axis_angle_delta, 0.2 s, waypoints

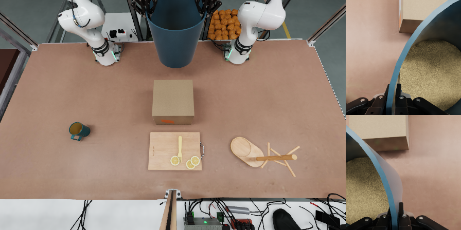R 115 -107 420, 18 12 -98, 0 -99 -12, 11. L 119 173 419, 20 -12 -97, 0 -99 12, 11. Camera 827 30 938, -34 -2 -94, 0 100 -2

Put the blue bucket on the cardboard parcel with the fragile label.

right position: 2.8 0.3 2.7; rotation: -0.85 0.39 0.34 1.5; gripper: 0.0
left position: 2.4 -0.5 3.0; rotation: 0.83 0.56 0.01 1.8; gripper: 0.0
